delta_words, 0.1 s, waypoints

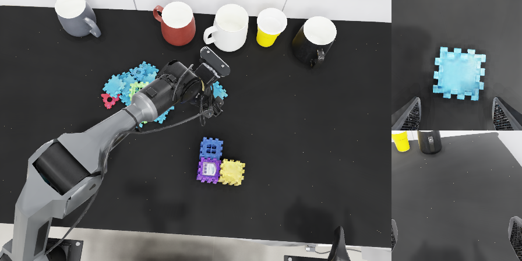R 302 597 -24, 20 44 88, 97 1 -22, 100. L 25 769 317, 26 93 25, 67 1 -74, 65. Camera 798, 0 96 28, 100 0 0

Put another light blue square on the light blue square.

R right 0 L left 105 up 43 near 8 tipaway 8 ccw 26 tipright 6 open 1
